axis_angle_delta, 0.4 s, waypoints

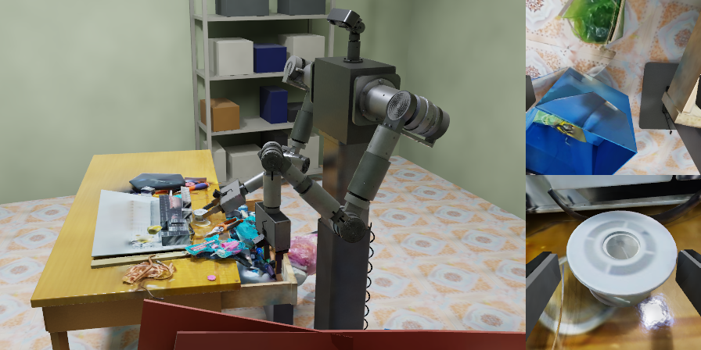R 512 -131 35, 84 -21 -50, -25 -97 0, 57. L 458 425 104, 0 1 -100, 3 -100 -1, 80. Camera 935 1682 855, -32 -88 -34, -94 34 0

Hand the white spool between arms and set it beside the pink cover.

right position: -0.9 2.4 3.7; rotation: -0.08 0.04 1.00 2.7; gripper: 1.6
